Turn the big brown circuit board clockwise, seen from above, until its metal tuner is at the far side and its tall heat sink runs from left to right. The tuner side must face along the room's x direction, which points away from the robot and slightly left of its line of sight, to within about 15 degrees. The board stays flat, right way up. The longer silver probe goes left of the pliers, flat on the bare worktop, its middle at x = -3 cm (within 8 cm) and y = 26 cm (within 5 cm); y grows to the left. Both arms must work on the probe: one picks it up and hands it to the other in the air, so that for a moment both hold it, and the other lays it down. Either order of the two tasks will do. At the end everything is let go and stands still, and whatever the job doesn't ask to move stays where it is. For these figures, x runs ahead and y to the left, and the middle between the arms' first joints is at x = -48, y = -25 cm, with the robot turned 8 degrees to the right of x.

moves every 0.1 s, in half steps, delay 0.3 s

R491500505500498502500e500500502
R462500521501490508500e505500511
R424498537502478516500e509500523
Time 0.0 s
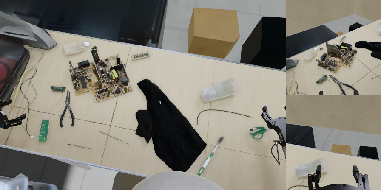C569 R619699319496525597600498504070e589726198 L399697316554556563574504433069e393667202

R387496550503468522500e514500533
R356494556501460526500e519498542
R329494551497454529500e522496550
R312496541494448531500e523492556
R297500522489444529500e525490559
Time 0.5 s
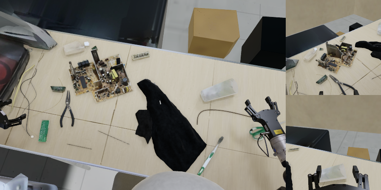C569 R595698328471521593595514527070e592726204 L399697316554556563574504433069e393667202

R297508502483444526500e527486559
R302518481477444523500e527482559
R316528464472446519500e527478559
R337538447469450514500e525476555
R362548438467454508500e524474551
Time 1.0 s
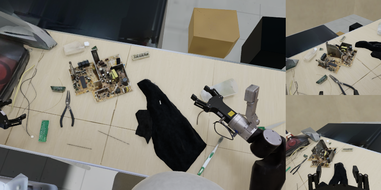C569 R548699332429516568568541561070e597724216 L399697316554556563574504433069e393667202

R385554435466460504500e522474550
R414556438468466500500e521474544
R437554443469472496500e518476536
R456548455475480495500e514480531
R472536467483486496500e511484521
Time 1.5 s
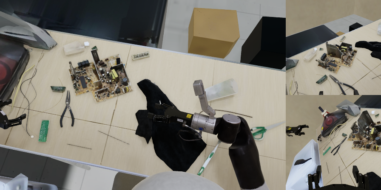C569 R508712315405521523531570565070e603718229 L399697316554556563574504433069e393667202

R488524481490492497500e508490513
R497510494e503496506
R502504500
hold
hold
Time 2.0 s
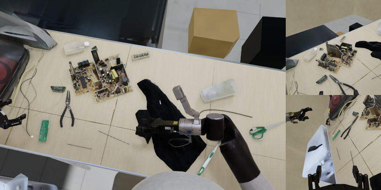C569 R501719307404525509526577558070e605714234 L399697316554556563574504433069e393667202

hold
R500506500501498494492
R496510498503496490492
R489516495506492481495
R485522492509490475500e517464542
R481522492511488471493e518456552
R487530492512486464493
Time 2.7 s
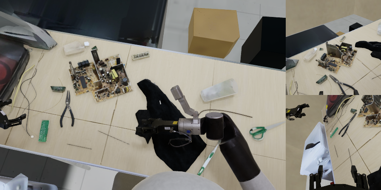C569 R501722307405531507529575559063e606713237 L399697316554556563574504433069e393667202

R481526490512484466489
R476524489512484468493e487464556
R477524491512486466489e487458558
R481526494514486464492
R479524490512484466489
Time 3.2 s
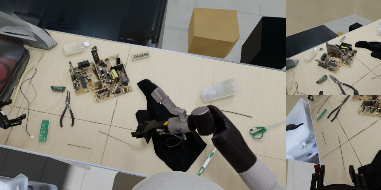C569 R496730304419559500542558570052e605704249 L399697316554556563574504433069e393667202

R476526489510484469493
R479528492512484466489
R481528492512486464492e461424565
R481526492512486464489e453424560
R483526496514484464493
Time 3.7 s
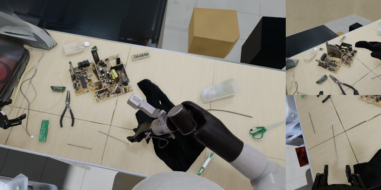C569 R492739301442581498548536580036e597693263 L399697316554556563574504433069e393667202

R481524494512484468489
R483522492511486473492e438442536
R487518495509490477495e447444529
R490512499508492481492
R492510499506494485492
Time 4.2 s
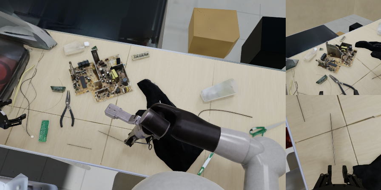C569 R489746299468595501545515588020e585679275 L399697316554556563574504433069e393667202

R491510495505494487495e461456513
R491510495505494487500e459446513
R496504502505494489500
R494506501503496492500
R494510499503496490500e462462505
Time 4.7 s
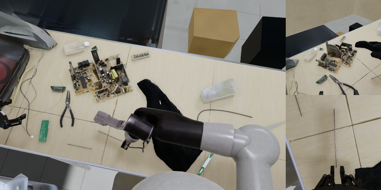C569 R487749298482598504542504591013e574669279 L399697316554556563574504433069e393667202

R494506497503496494500e472462503
R501498506506498497500
hold
hold
hold
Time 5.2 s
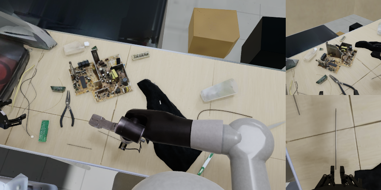C569 R486751298487599506540500592013e568662280 L399697316554556563574504433069e393667202

hold
R500506498
R498510498
R498510496498498500500
R497512494e490486501
R497514494500498500500e490490501
R500508502
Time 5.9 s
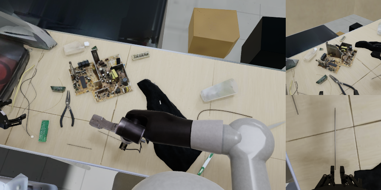C569 R486752298487599506539500592013e568662280 L399697316554556563574504433069e393667202

R498508498
R498512496
R498512496
R498512496
R498512498
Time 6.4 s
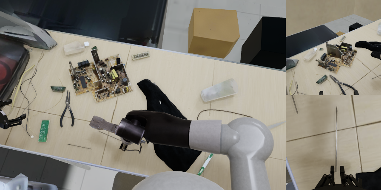C569 R486754298487599506539500592013e567661280 L399697316554556563574504433069e393667202

R498512496
R496512497
R496512498
R496510497
R498510496
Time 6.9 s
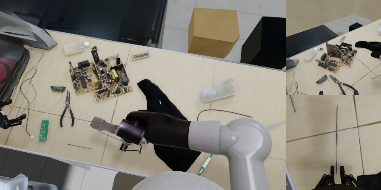C569 R486757298487599506539500592013e567663280 L399697316554556563574504433069e393667202

R498510496
R500500500
hold
hold
hold
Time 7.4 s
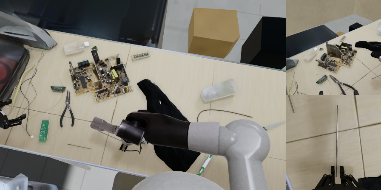C569 R486758298487599506538500592011e567665280 L399697316554556563574504433069e393667202

R500504500
R500506500
R500508500
R500508500
R500508498500500500488
R500510498500500500488
R502508498
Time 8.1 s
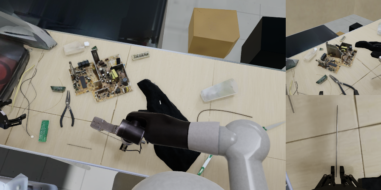C569 R486758298487599505538500592011e567665280 L399697316554556563574504433069e393667202

R502506498
R500506498
R502506498
R502506498
R502506498
R502506498
R502506498
R502500498
R502494498
R500478500498502502499
R494462501495502509499
R490452503490504517499e529464503
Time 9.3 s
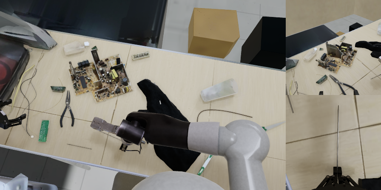C569 R486759298487599505539500592001e568664280 L399697316554556563574504433069e393667202

R489448505487506524499e538464501
R492444513485508528499
R487444510481508530499
R485446508482508532499
R485448506482510534499
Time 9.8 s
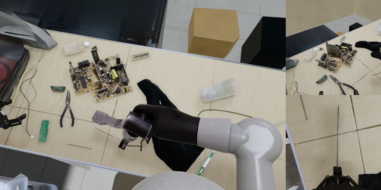C569 R483747298470595495541517590001e575660280 L399697316554556563574504433069e393667202

R486448504482510534499e545496491
R484446504484508534499e539496491
R487444508486508532499
R487444506486508534499
R484444504486508536499
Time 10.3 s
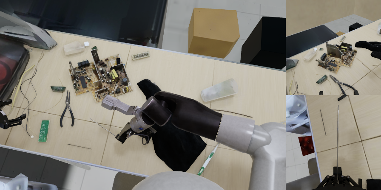C569 R478733299442580484537544582001e587661278 L399697316554556563574504433069e393667202

R484444504486508536499
R484444504486508536499
R484444502486508536499
R484442502488508536499
R482440502490508537499
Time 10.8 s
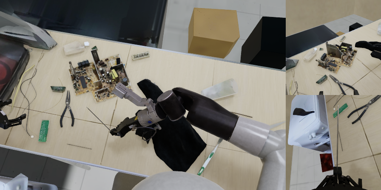C569 R474717300418554480525564573001e595666275 L399697316554556563574504433069e393667202

R482438504492508537499
R482440502492508537499
R482436502494510537499e508550483
R482436502496510537499e504552481
R484440502498508536500
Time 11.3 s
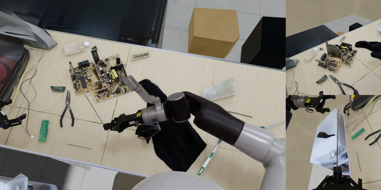C569 R469701302404522484506574567001e600674271 L399697316554556563574504433069e393667202

R486446500500506532500
R488460499499504522500
R490472497500502514500
R494486497499502508500
R495496495
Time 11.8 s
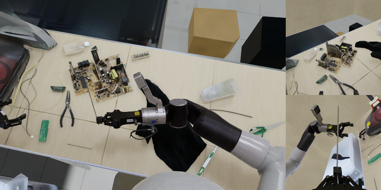C569 R466686303401494491490574566001e600683268 L399697316554556563574504433069e393667202

R498498496
R498498498
R498498498
R498498498
R498498498
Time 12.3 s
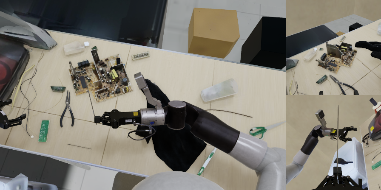C569 R465685303401491492488574566001e599685268 L399697316554556563574504433069e393668203

R498498498
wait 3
L510500503499500494500e500504502
L542498513498502480500e499516508
L585492524495504462500e498530518
L624484527492508449500e497542529
L648474523485514439500e498548536
L663460513478520436500e499550544
L667450498474526439500e500548550
L661444481473532445500e502544550
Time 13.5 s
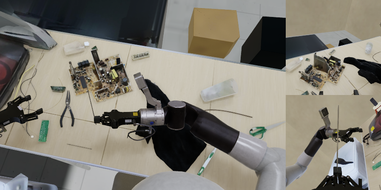C569 R465685303401491492488574566001e599685268 L423693321575536556566471431069e393675208

L643442465474536453500e502536550
L618444458475536463500e502528546
L586456461481530476500e501520538
L551472476490518487500e501510524
L519488492497508494500e501504510
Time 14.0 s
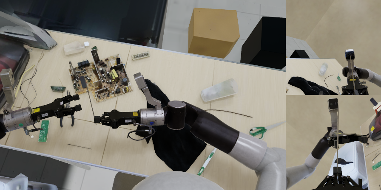C569 R465685303401491492488574566001e599685268 L461680315596504527522430433069e393685218

L504498498
hold
hold
hold
L504502502500500500460
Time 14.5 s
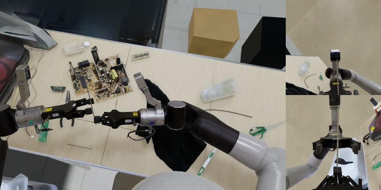C569 R465685303401491492488574566001e599685268 L467676311598499518512426434069e393687223

L508502503500500500460
L510500503500500500472
L510498501500500500491e488472499
L506498499502500500468e488472497
L503506496498500502470
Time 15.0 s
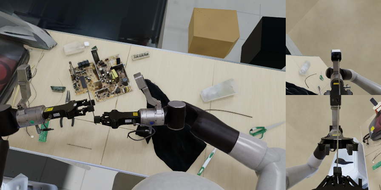C569 R465685303401491492488574566001e599685268 L468677312598500519512425435031e393686223

L502500498500500502482
hold
hold
hold
hold
